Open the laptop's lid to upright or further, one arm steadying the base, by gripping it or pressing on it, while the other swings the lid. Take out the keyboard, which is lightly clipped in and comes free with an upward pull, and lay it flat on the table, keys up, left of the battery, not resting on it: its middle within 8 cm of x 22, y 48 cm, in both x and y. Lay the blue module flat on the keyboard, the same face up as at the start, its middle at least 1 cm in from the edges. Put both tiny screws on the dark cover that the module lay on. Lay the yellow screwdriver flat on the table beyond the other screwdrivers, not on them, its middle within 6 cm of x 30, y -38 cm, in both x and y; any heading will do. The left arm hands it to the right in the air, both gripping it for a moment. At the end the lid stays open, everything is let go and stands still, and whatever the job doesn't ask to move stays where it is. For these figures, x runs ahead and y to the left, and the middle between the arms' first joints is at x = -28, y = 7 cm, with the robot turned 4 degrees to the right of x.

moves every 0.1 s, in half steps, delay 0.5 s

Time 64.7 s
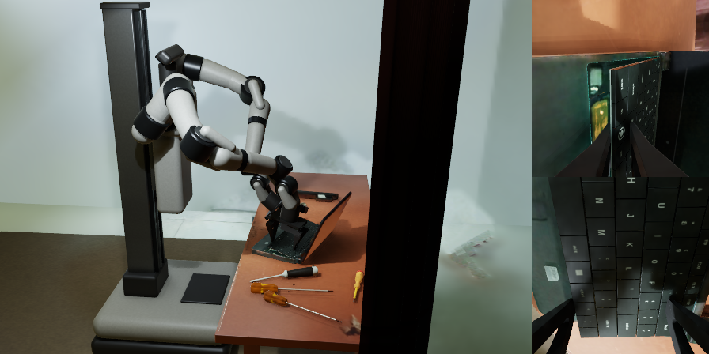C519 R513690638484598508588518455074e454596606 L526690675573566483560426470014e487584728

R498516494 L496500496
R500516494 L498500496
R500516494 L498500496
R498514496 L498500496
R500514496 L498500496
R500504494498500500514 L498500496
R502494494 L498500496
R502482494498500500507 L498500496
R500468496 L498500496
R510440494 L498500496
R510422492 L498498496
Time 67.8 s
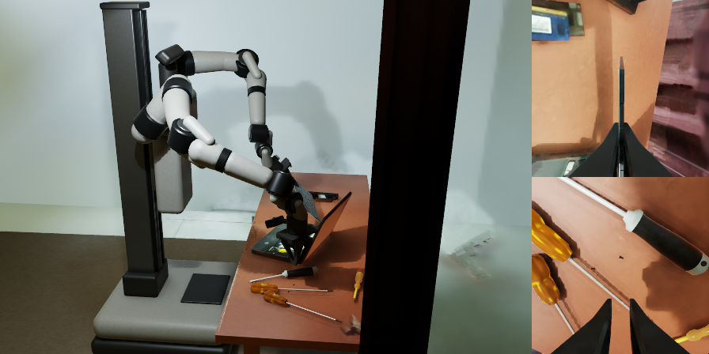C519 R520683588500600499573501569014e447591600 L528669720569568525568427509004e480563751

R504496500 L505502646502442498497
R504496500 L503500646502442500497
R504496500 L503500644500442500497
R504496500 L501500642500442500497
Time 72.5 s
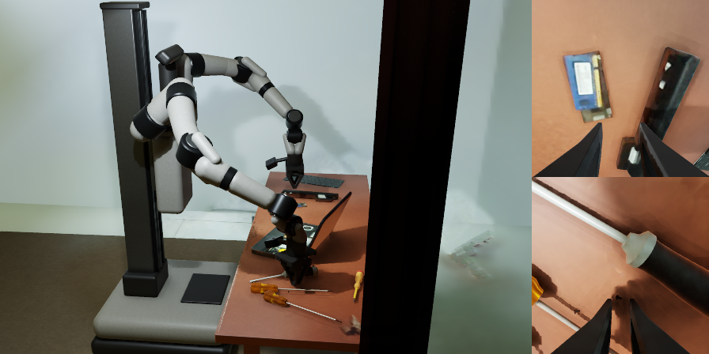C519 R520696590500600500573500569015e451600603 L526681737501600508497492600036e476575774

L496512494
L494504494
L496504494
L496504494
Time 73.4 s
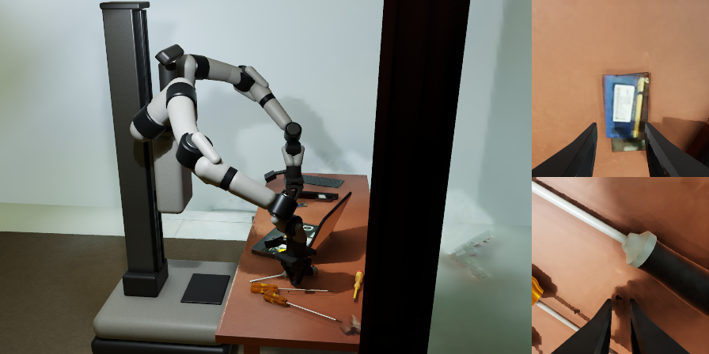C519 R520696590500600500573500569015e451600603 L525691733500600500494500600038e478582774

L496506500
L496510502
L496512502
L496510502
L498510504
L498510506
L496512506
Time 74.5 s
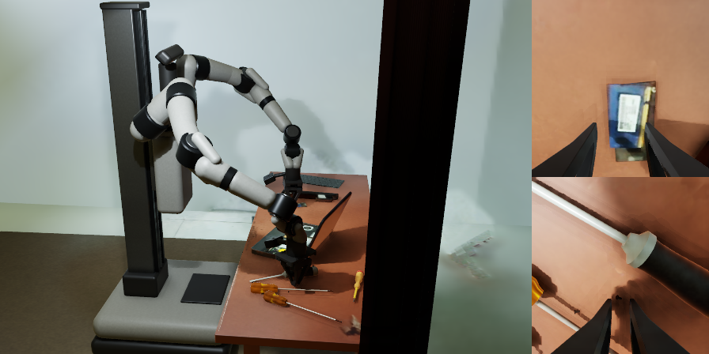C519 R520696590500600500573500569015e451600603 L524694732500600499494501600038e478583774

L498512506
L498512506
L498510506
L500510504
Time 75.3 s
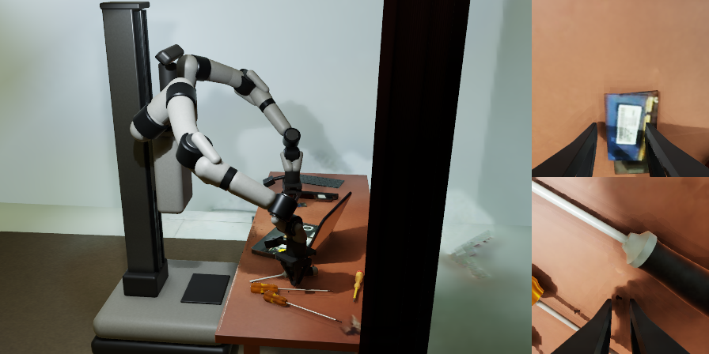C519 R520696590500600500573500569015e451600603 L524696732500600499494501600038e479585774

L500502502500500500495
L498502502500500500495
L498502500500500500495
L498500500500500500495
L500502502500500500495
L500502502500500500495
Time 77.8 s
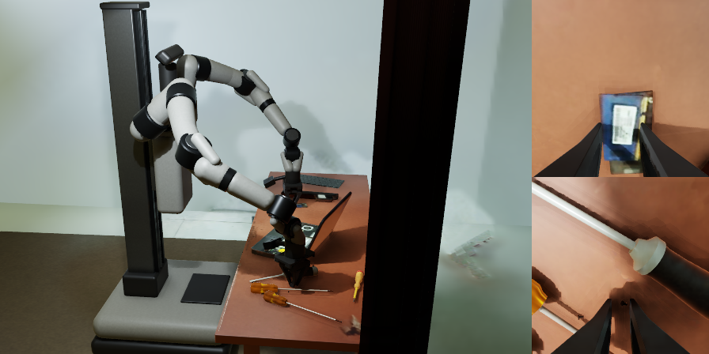C519 R519697590500600500572500569015e450601603 L524696732501600499494501600029e479585774

R502500498500500500491
hold
hold
hold
hold
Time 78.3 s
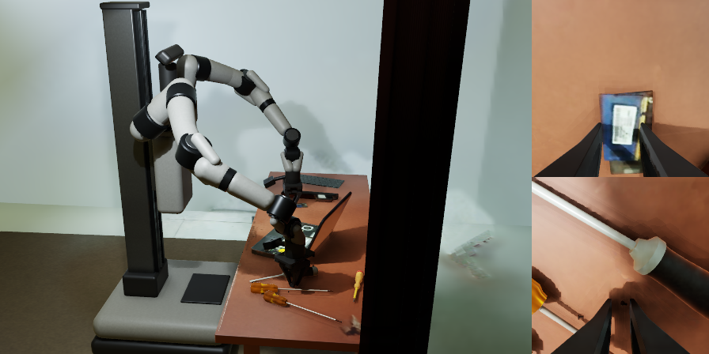C519 R519697590500600500572500569009e451601603 L524696732501600499494501600029e479585774

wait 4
R500490502 L500492498
R500478502 L500482496
R502450502 L502468496
R502426498 L504458496
R498424516 L508438510
R494432538 L506424514
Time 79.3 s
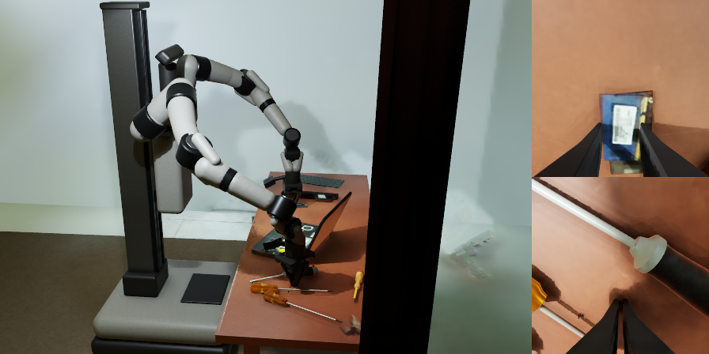C519 R519697589500600500572500569004e451600603 L524696732501600499494501600029e479585774

R480456584500500498500 L514434540504496500500
R473470612 L518454564504492500500
R473480632502500500500 L526476600502488500500
R485482630 L531488622500486500500
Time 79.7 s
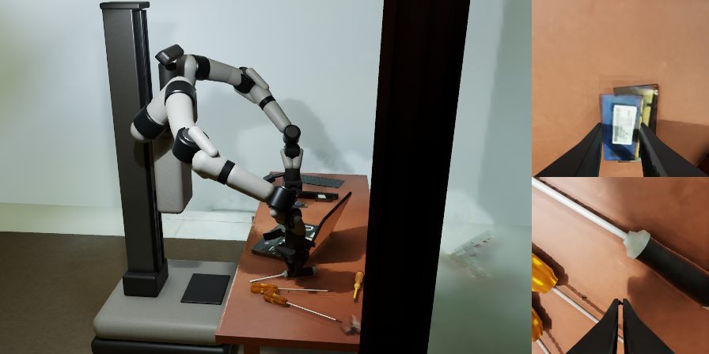C519 R519686591500600501573499569004e447594601 L524691730500600497494503600029e478581775

R497486632 L539490634502484498500
R503492638 L531494630502486500500
R511496648 L531494626500486500500
R513496652 L533494626500486498500
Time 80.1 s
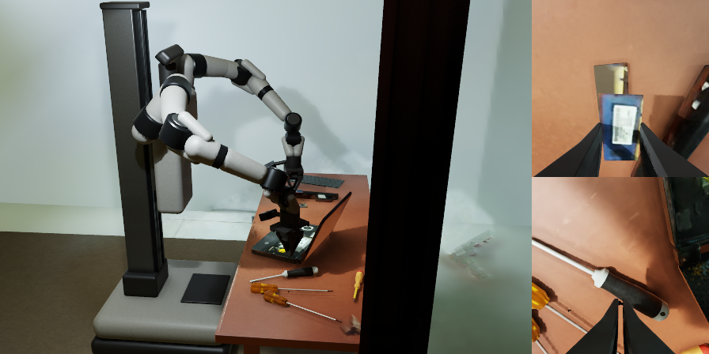C519 R515681613501600501573499569004e442586599 L525682741499600498491501600029e474576778

R517498650 L531496628500486500500
R519500650 L527498626500486500500
R519500650 L525504610500486500500
R519502652502494500500 L522510588498490502500
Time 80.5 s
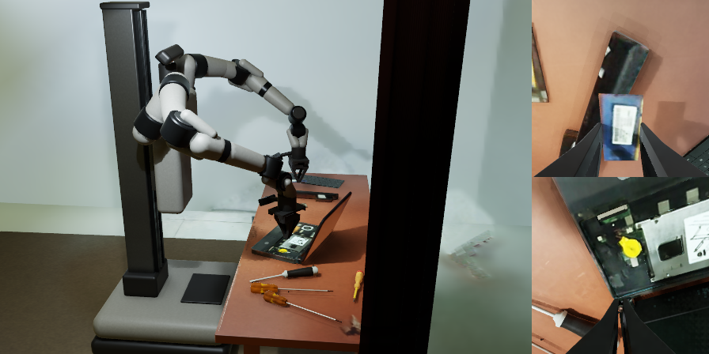C519 R516680637502600500574499568004e445586601 L533681767500600499481501598029e473578781

R517506648 L514528552496494502500
R515510644 L504546522496496504500
R511508644 L498552494
R509508648 L496546488e500538508
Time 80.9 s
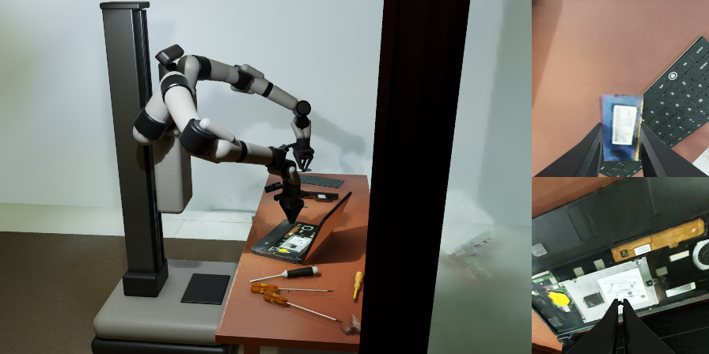C519 R521679662502600501574498567004e455593608 L538681792501600500472500596029e475583781

R505510648500498504500 L494524494
R503510648 L498504502
R501512642 L498492510
R499512638 L500490508
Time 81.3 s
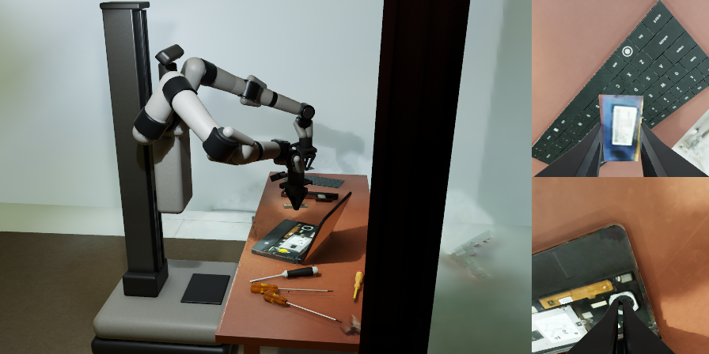C519 R526680693502600501573498568004e470603625 L542687804502600500468501595029e482594776

R494528600 L502490506
R490540566500500502500 L504490506
R492546526e498510540 L502492504
R494546506e498508522 L500496502
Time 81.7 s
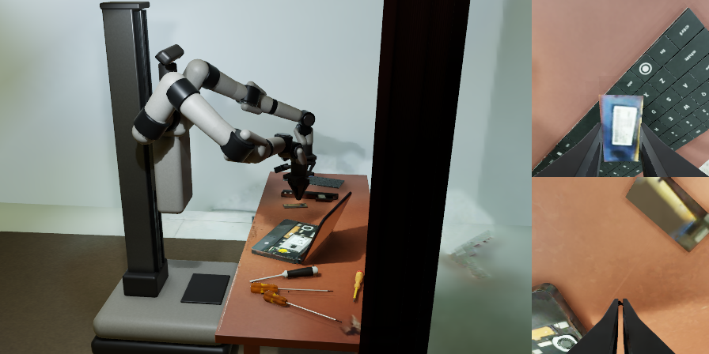C519 R529682721502600500573499568004e479609646 L541692801500600497468503595029e482599776

R496524502
R496506506
R494500508
R494502504
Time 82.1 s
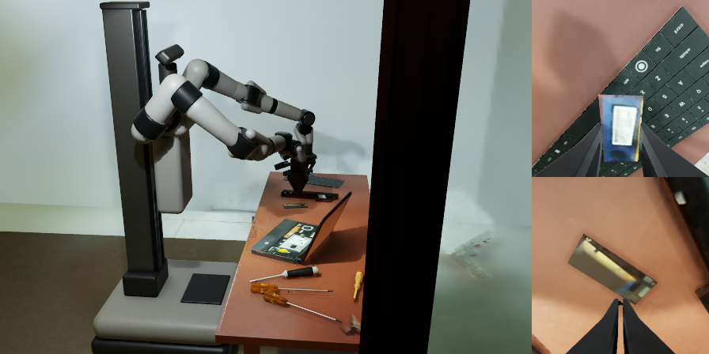C519 R529689735501600499573500568004e481612661 L541691802500600498468502595029e482598776

R496502500
R496502500
R496502502
R496502502
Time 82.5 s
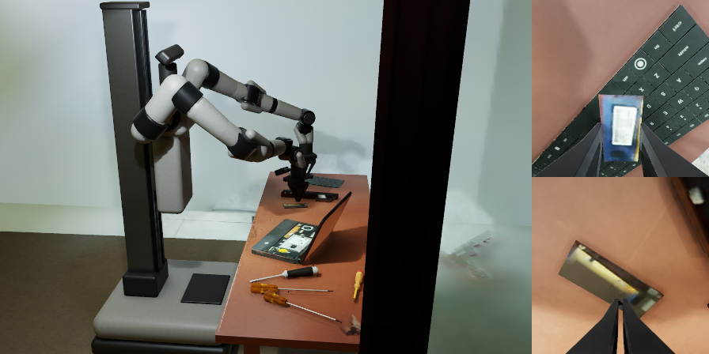C519 R529692734501600499573500568004e480613663 L541690802500600498468502595029e482598776

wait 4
R504510498 L502508506
R508520496 L506516510
R510522494 L502526512
R506514498 L494538510
R504504504500498498508 L496536496
R504500502500500500508 L498528484
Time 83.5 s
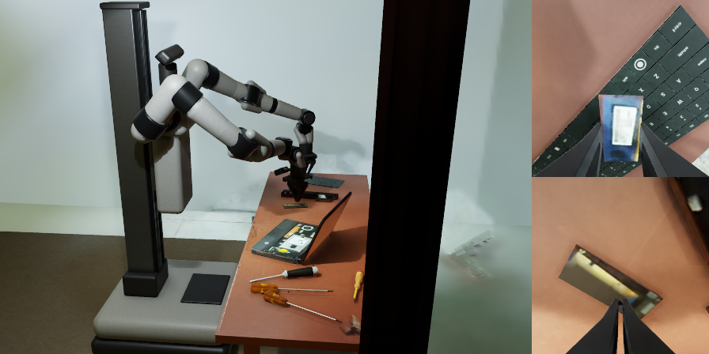C519 R529692735501600500573500569004e480613663 L542690803501600498467502595029e481600777

R506488498498500500506 L500516484496502502514
R504478498 L502506494498502502511
R504450498 L504492496498500502506
R504426500 L502484496
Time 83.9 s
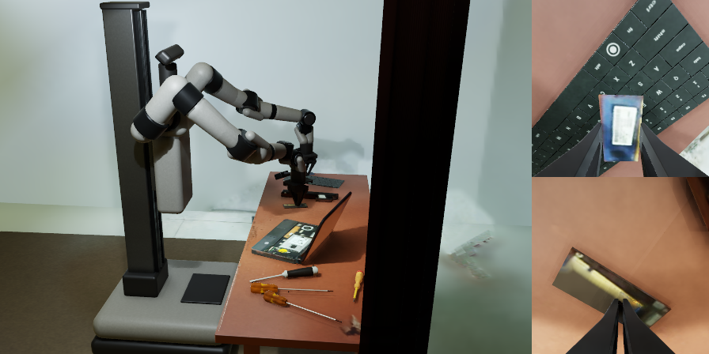C519 R529696734500600500573500569006e480614664 L542693808501600501467499594029e480607779

R508428472500506498500 L504462496
R506442446498510498500 L506442498
R499472396496514500500 L496416504e476406538
R497490366494518498500 L486400512e464390544
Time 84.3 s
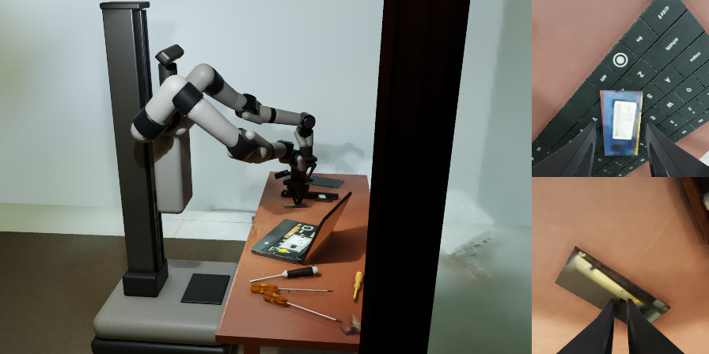C519 R528693735500600499572501570010e480613662 L541695806500600500468500595040e479609779

R497500344494524498500e475460388 L470400520504498494516e442386554
R495502342494524498500e467458392 L458406524504498492516
R497494346494522498500 L460440518502498494515
R493494348496524498500 L472464514502498496507
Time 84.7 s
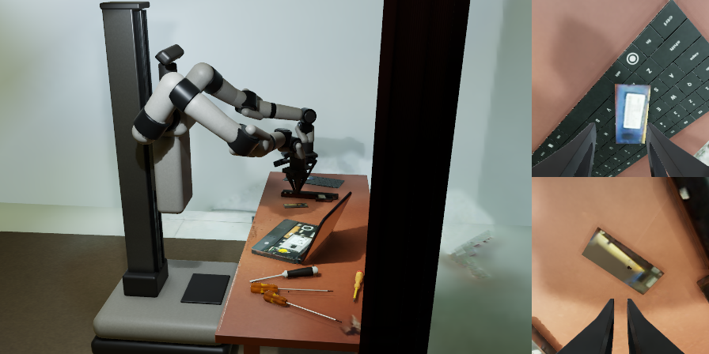C519 R528681728500600501574499567010e480607652 L540687803497600497469502595040e477601783

R491494350496526498500 L490486504
R489494348496528498500 L502496496
R487490350496528496500 L508500496
R485490350496528496500 L506500496
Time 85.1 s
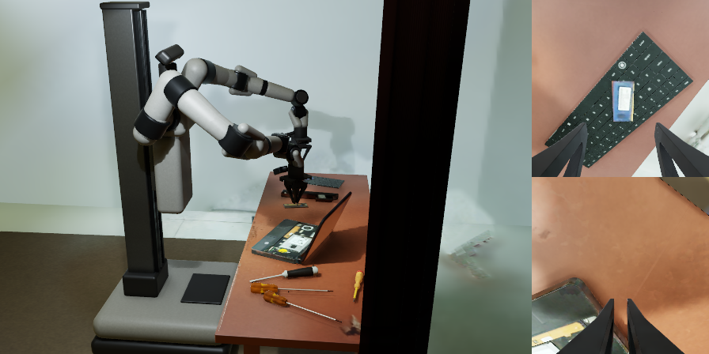C519 R525682699500600498583502556010e474601632 L532671805499600498468502595057e468585790

R487488350496528496500 L506500496
R487490352496528498500 L506500496
R489488354496528498500 L506500496
R487492356496528498500 L504500498
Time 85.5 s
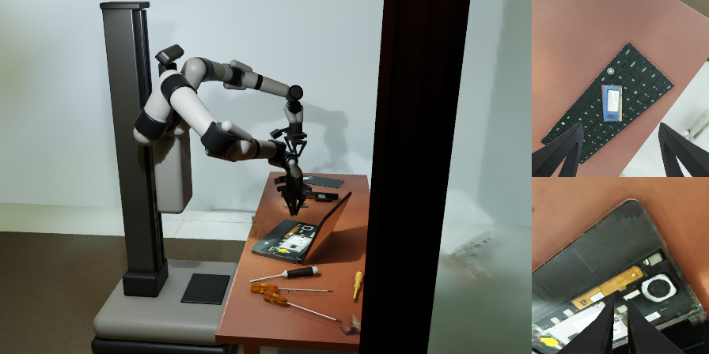C519 R521681671500600496591502542011e463595615 L530669807499600499468501595060e464581793

R489496352496528498500
R491498348496528498500
R493498346496528498500
R495498350496528500500
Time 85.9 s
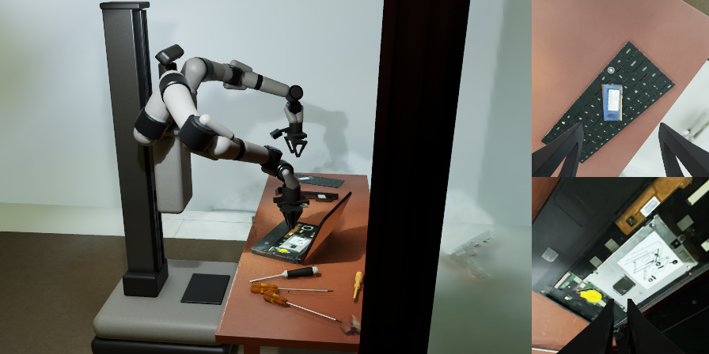C519 R518680642500600494597502524011e451588605 L530669806500600499468501595060e464581793

R497502356496526500505
R497504364496524500505
R496526404498518500500
R496544438498512500500
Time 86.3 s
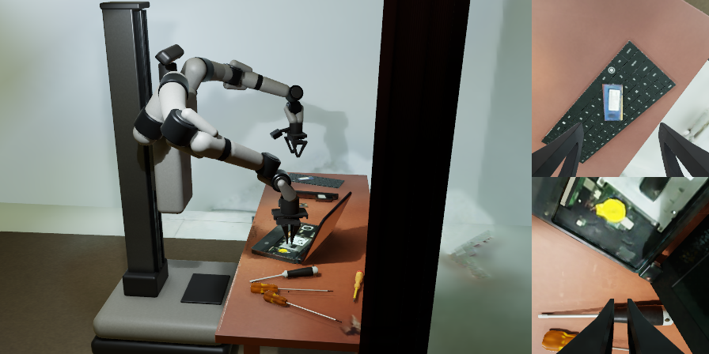C519 R516680615500600493600501506011e442584600 L530669806500600499468501595060e464581793

R498558474
R502562496
R506544500
R506532496
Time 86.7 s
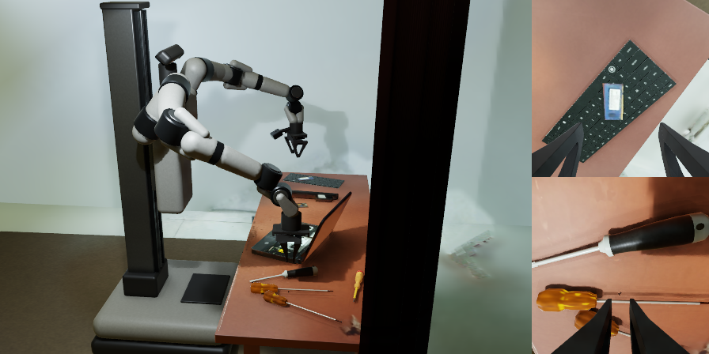C519 R516681589499600490599500490014e440585598 L531669806500600499468501595060e464581793

R508512494
R508500496
R506496498
R508496498
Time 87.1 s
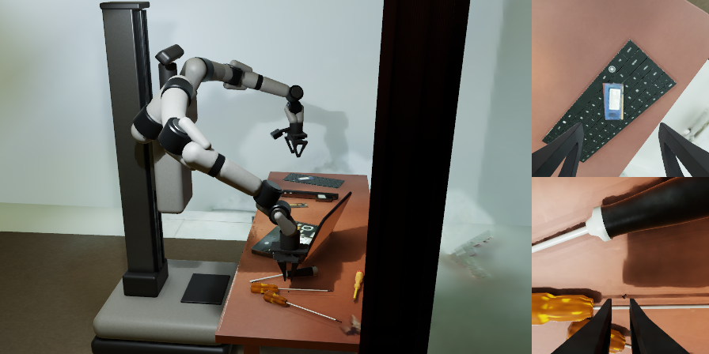C519 R514693586497600491599502488014e442590599 L531669806500600499468501595060e464581793

R506496498
R506496498
R502498496
R502498498
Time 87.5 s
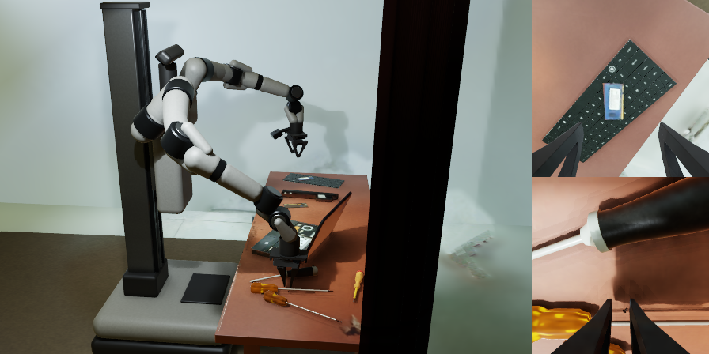C519 R515695585497600491599501488014e443592599 L531669806500600499468501595060e464581793

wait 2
R500504496
R502508494
R502510494
R500514498
R498512500
R500510502
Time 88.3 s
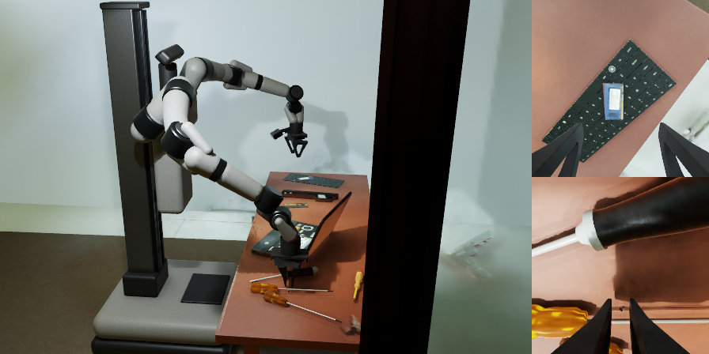C519 R515695585498600491599501488014e443592599 L531669806500600499468501595060e464581793

R500508502
R500508502
R498508502
R498508502
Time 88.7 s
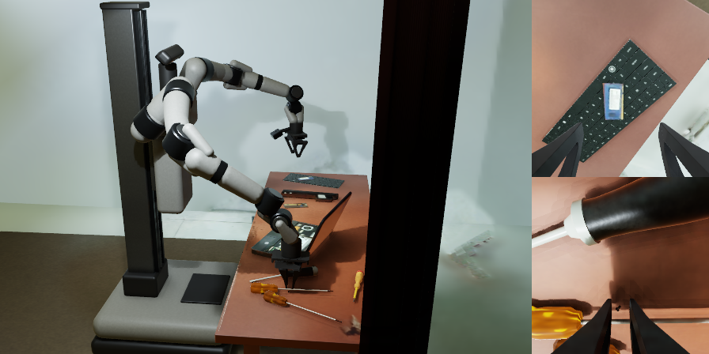C519 R516696584498600490599501488014e444593599 L531669806500600499468501595060e464581793

R500500500
hold
hold
hold
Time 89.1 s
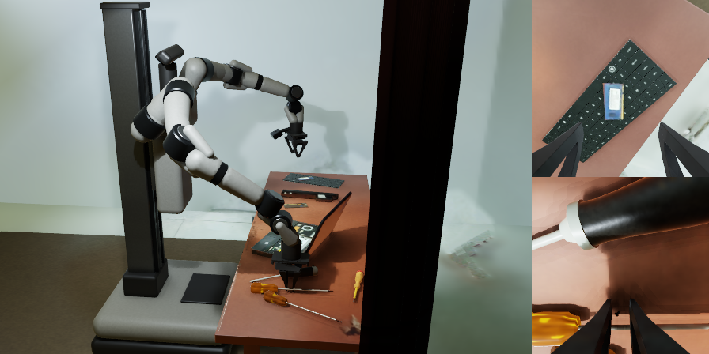C519 R516697584498600490599501488014e444594599 L531669806500600499468501595060e464581793

R498502498
R498502494
R498502492
R498502494
R498502498
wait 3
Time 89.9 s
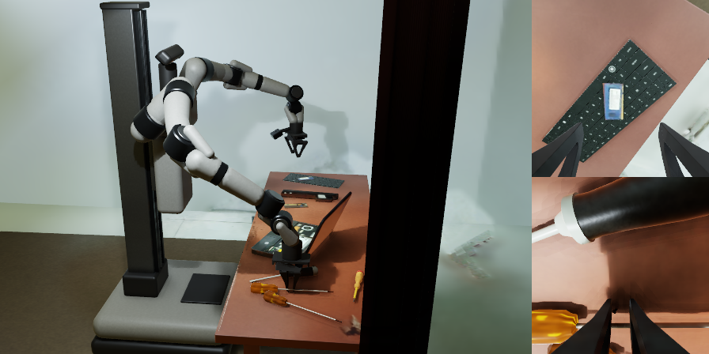C519 R516697583499600490599500488014e444594600 L531669806500600499468501595060e464581793

hold
hold
hold
R500500500500500500491
R498500500500500500491
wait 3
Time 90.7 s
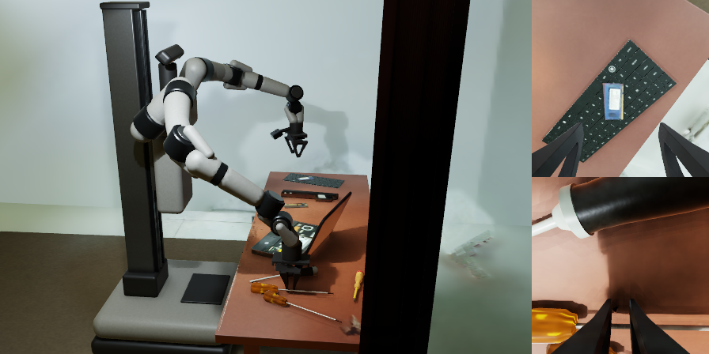C519 R516697582499600490599500488014e444594600 L531669806500600499468501595060e464581793

hold
hold
hold
hold
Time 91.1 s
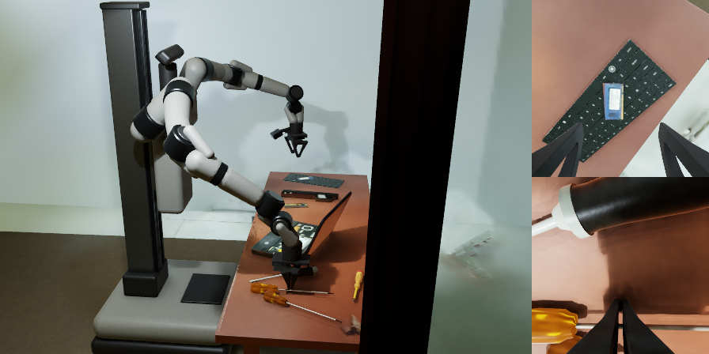C519 R516697582499600490599500488003e443593599 L531669806500600499468501595060e464581793

hold
R502490502
R502478504
R504450508
R502428506
R502426524498498498500
R500436546498494498500
R494464594502484502500
R495482622504478502500
R495492638504476502500
R501492640502476500500
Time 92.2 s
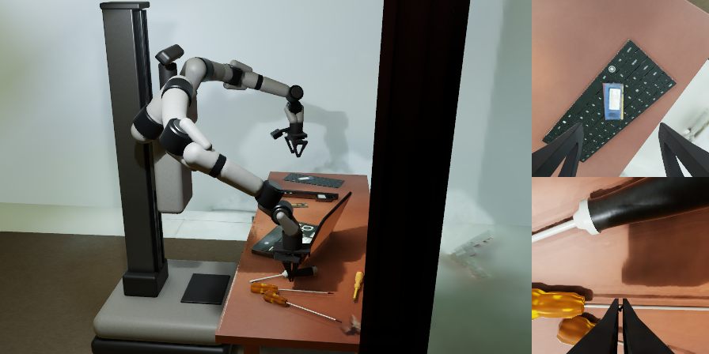C519 R517686585500599490599499489003e441588599 L531669806500600499468501595060e464581793

R507492644502474498500
R509496646502474500500
R511498646502474500500
R515498648504474500500
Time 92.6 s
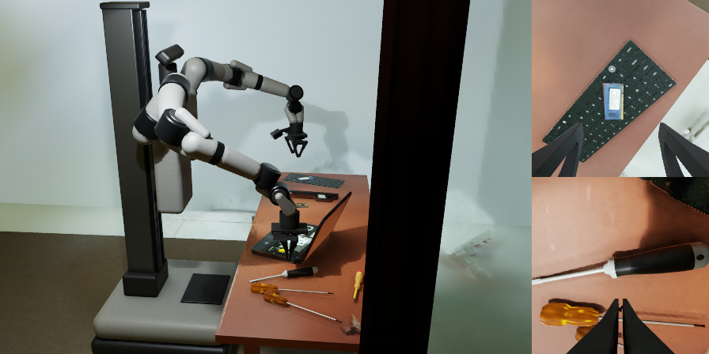C519 R515682607499600492600501501003e440584599 L531669806500600499468501595060e464581793

R515498648504474500500
R517500648502474500500
R515500650502474500500
R517500650504474500500
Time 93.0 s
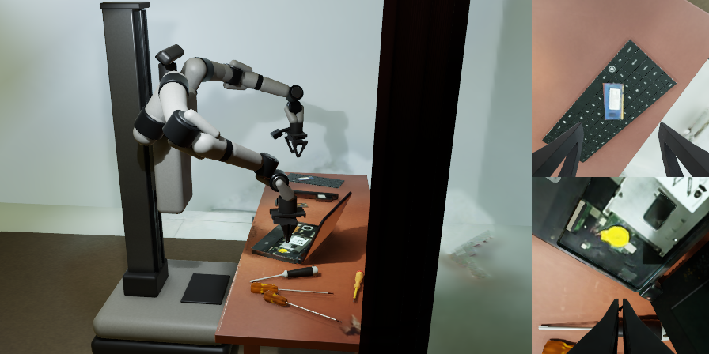C519 R516682634500600493598501518003e447586603 L531669806500600499468501595060e464581793

R517502642502476500500
R515504642502478500500
R509504648502476502500
R509504648502476502500
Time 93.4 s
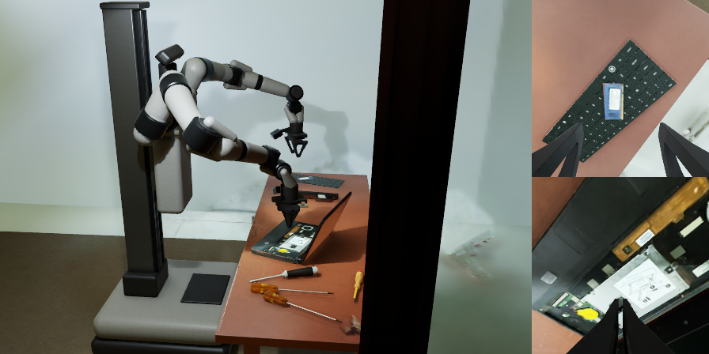C519 R518682664501600496594501535003e459593611 L531669806500600499468501595060e464581793

R505504646502476502500
R501502650504474502500
R501502646504476500500
R501504640502478500500
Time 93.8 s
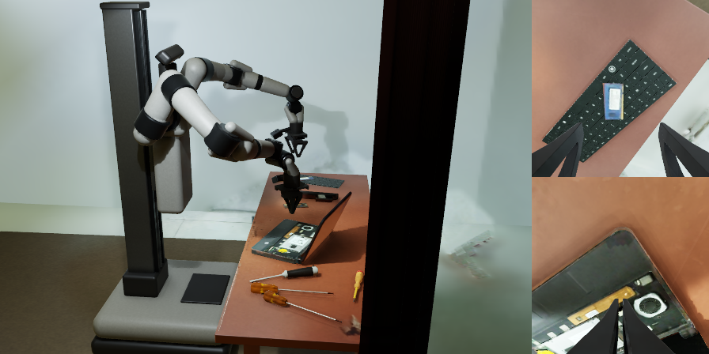C519 R522683691501600498587500549003e471600626 L531669806500600499468501595060e464581793

R499518602502484502500
R496532570502488502500
R500542526
R500542506
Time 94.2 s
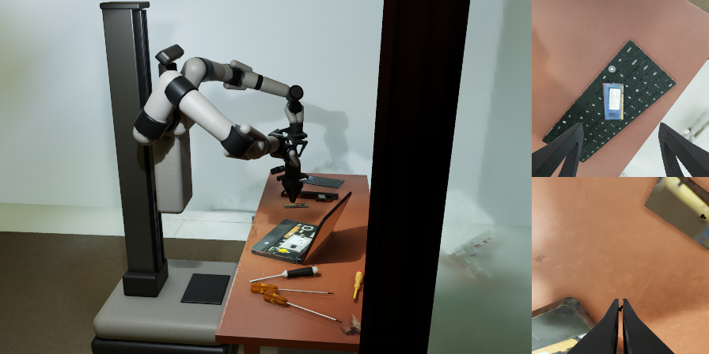C519 R523684719501600499578500562003e479605644 L531669806500600499468501595060e464581793

R500524504
R498510504
R502498506
R504498502
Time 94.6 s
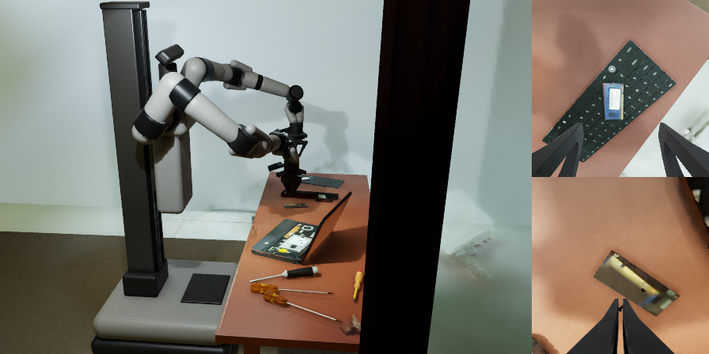C519 R523689733499600499573501569003e481610658 L531669806500600499468501595060e464581793

R504500502
hold
hold
hold
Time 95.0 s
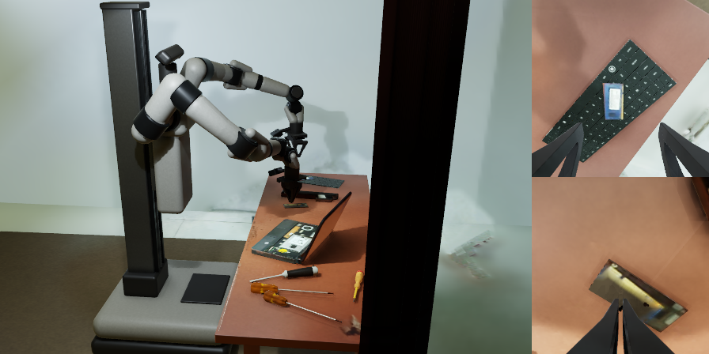C519 R523692733499600499573501568003e480612659 L531669806500600499468501595060e464581793

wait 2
R502508502
R502518504
R500520504
R496516504
R496508502500500500508
R496504502500500500508
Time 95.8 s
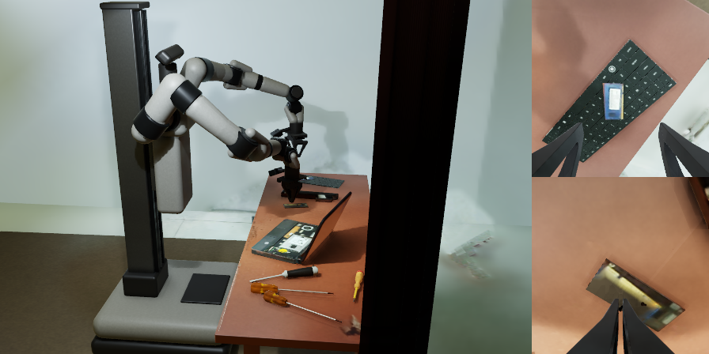C519 R524693734500600499573500569003e480612660 L531669806500600499468501595060e464581793

R498502500500500500506
hold
hold
hold
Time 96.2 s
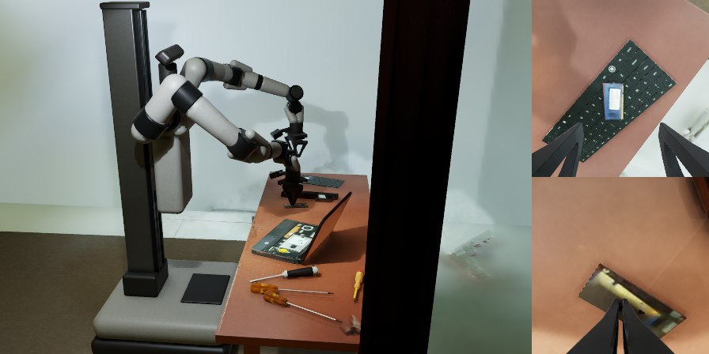C519 R524695734500600499573500568004e480613661 L531669806500600499468501595060e464581793

R498492500
R498482500
R498462500
R502448496
R494430488498502502506
R486418484500502502506
R474420472500502500522
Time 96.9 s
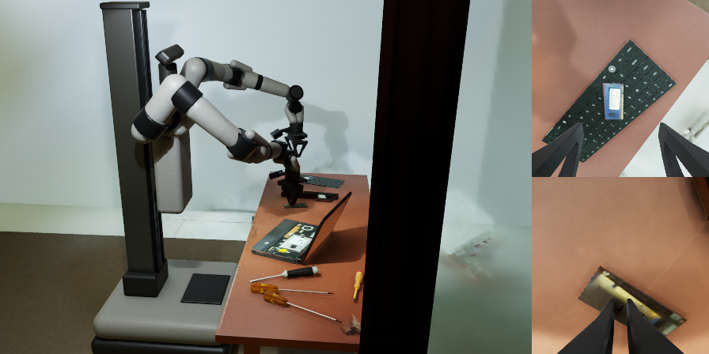C519 R524694735501600500572499569010e480612661 L531669806500600499468501595060e464581793

R462436460498502500519
R466460462498502502517
R476478470498502502508e498466472
R488492480498502502505e500474488
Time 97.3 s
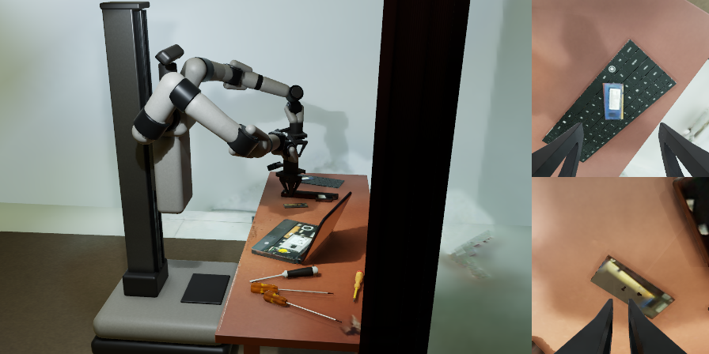C519 R522685735501600500572500570014e481608657 L531669806500600499468501595060e464581793

R498494492
R502494498
R500496498
R500496498
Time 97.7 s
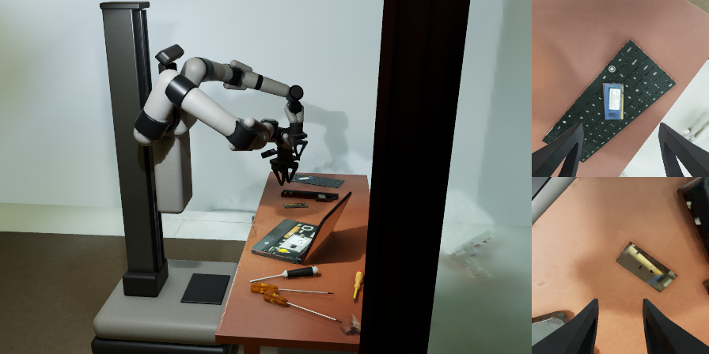C519 R515673729500600500573500569039e481601649 L531669806500600499468501595060e464581793

R500496498
hold
hold
hold
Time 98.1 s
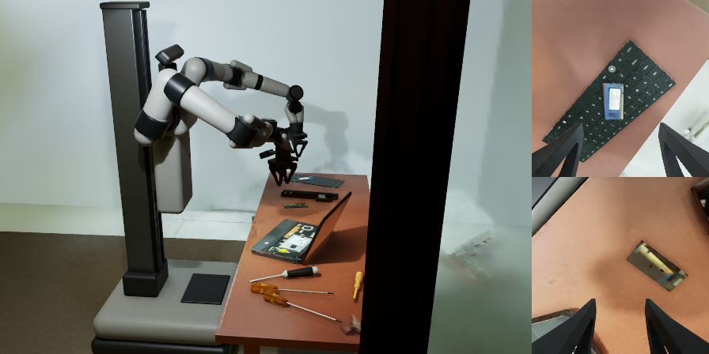C519 R515673728500600500572500569040e481599648 L531669806500600499468501595060e464581793

hold
hold
hold
hold
hold
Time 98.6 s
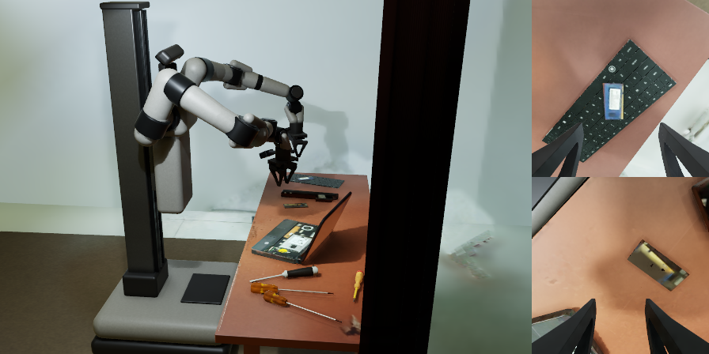C519 R515672728500600500573500569040e481599648 L531669806500600499468501595060e464581793

hold
hold
hold
hold
